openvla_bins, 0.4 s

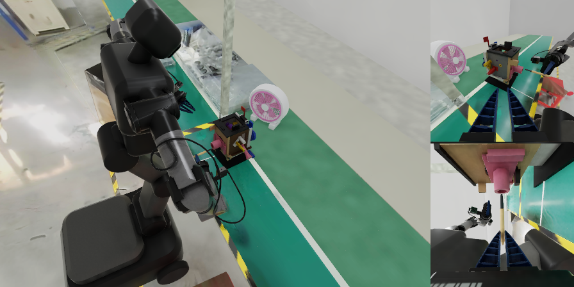R -87 64 1255, -27 -70 67, -1 69 72, 8. L -117 -166 1369, 83 54 -11, -48 61 -62, 18. Camera 1081, 1 -69 -73

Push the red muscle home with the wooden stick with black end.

126 123 135 128 129 127 0 128 128 128 128 128 128 48
